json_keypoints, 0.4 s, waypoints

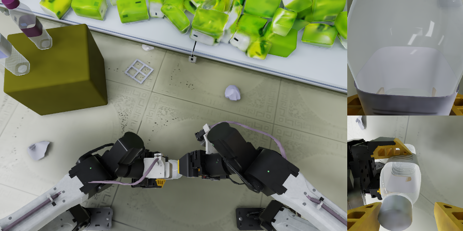R 141 -39 220, -1 69 -72, 0 -72 -69, 50. L 143 37 147, -1 -71 -70, -100 1 0, 46. Camera 58 -1 893, 34 0 -94, 0 -100 0
{"right": {"points": [142.8, -122.1, 306.8, 141.5, -14.2, 243.8, 141.3, -64.7, 195.8]}, "left": {"points": [143.7, 122.2, 231.5, 109.7, 37.3, 147.0, 175.7, 36.5, 147.0]}}

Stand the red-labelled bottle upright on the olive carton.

{"right": {"points": [141.7, -121.1, 308.4, 139.1, -12.4, 246.8, 142.2, -62.7, 197.9]}, "left": {"points": [144.0, 122.0, 230.4, 124.6, 38.4, 144.4, 162.2, 38.4, 144.2]}}
